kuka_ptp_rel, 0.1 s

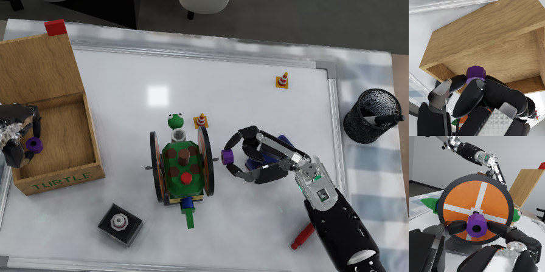R joints -64 -22 33 -55 -24 -12 34, 428 -6 112, -28 96 0, 93 27 25, 27, tips 16 21 147, -1 69 141, -6 41 89, -15 37 86, -37 37 81. L joints -52 71 -38 -82 -8 26 -39, 406 344 98, -4 -50 -86, 100 -7 0, 27, tips 42 20 135, 56 70 124, 45 47 85, 53 47 79, 68 35 63. Camera 133 65 881, 39 -3 -92, 12 -99 8

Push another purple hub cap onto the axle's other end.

R: GRIP(0.0)
L: PTP_REL {A1 -1.06, A2 0.95, A3 -1.93, A4 0.00, A5 1.92, A6 0.02, A7 1.21}
L: GRIP(0.0)
